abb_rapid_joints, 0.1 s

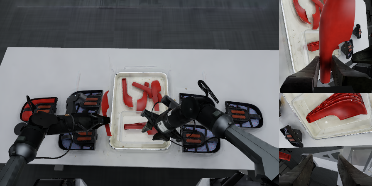R joints 34 83 -53 38 54 38, 180 -30 156, -11 53 -84, -44 -78 -44, 43. L joints 2 66 -33 -59 56 31, 221 135 177, 27 -69 -67, -15 -72 68, 20. Camera 1 -2 856, 43 1 -90, 0 -100 -2
T_ROB_R: MoveAbsJ [33.8,83.5,-52.8,38.2,53.7,38.4], vmax, fine, tool0;
T_ROB_R: g_MoveTo 43.1;
T_ROB_L: MoveAbsJ [1.9,65.7,-33.3,-59.0,56.3,31.0], vmax, fine, tool0;
T_ROB_L: g_MoveTo 20.4;

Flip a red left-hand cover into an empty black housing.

T_ROB_R: MoveAbsJ [36.6,84.4,-54.6,32.1,53.4,36.1], vmax, fine, tool0;
T_ROB_R: g_MoveTo 44.0;
T_ROB_L: MoveAbsJ [4.0,64.5,-33.2,-55.1,57.2,21.8], vmax, fine, tool0;
T_ROB_L: g_MoveTo 0.0;
